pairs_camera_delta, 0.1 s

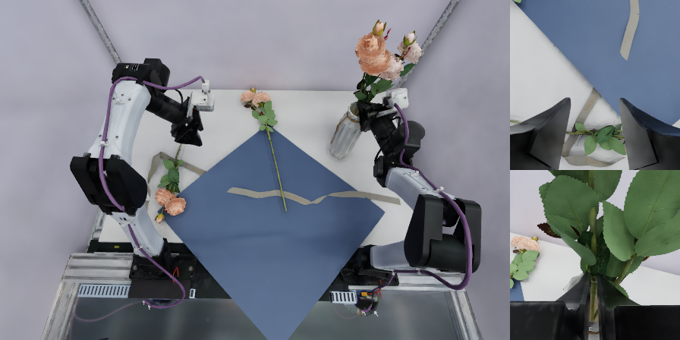R 325 -201 774, -28 -90 33, 96 -27 6, 6. L -163 -104 755, 72 33 62, 4 86 -51, 51. Camera 842, -1 -49 -87

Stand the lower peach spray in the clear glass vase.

R: position x=+0 y=+0 z=+0 rotation rx=+0.1 ry=+0.0 rz=+0.0 grip=-6 | L: position x=+0 y=+0 z=+0 rotation rx=+0.1 ry=+0.0 rz=+0.1 grip=-1
